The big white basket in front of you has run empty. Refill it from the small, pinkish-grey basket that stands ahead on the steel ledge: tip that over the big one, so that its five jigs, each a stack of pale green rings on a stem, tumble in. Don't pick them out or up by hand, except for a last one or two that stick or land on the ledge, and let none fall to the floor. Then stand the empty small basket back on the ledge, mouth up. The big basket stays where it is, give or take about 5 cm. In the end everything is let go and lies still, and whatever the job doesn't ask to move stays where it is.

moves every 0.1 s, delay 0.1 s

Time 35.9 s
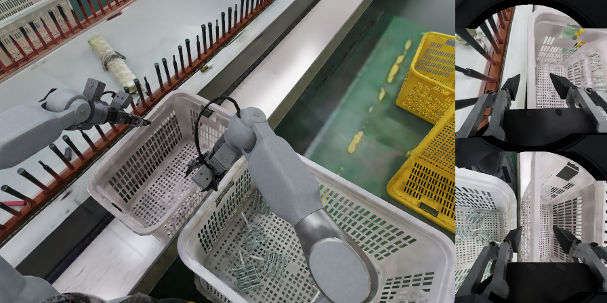C557 R473693346447585494426457552064e552627270 L425693409541578548585486450063e364604296

R511482491503499504500 L493483489e502490483
R504496496 L497496496e506494493
R498502497 L498503499
R499502498
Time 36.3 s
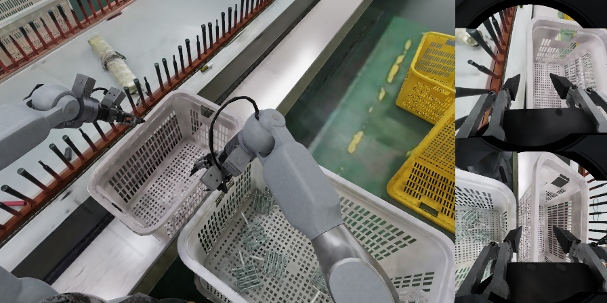C557 R476687343443582497428451549064e557627264 L422687406541578548585486450063e363601289

R500502499
R500502499
R500502499
R500502499
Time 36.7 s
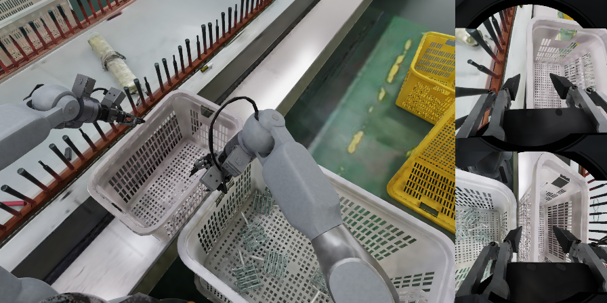C557 R476687343443582497428451549064e557627264 L422687406541578548585486450063e363601289

hold
hold
hold
hold
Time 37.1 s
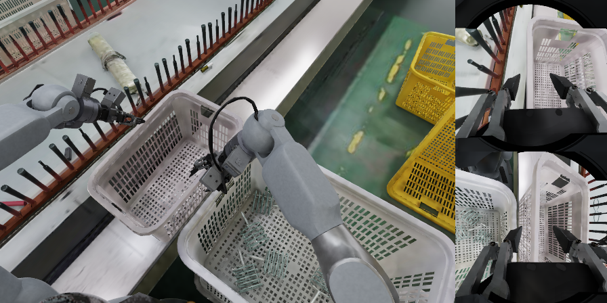C557 R476687343443582497428452549064e557627264 L422687406541578548585486450063e363601289

hold
hold
hold
hold
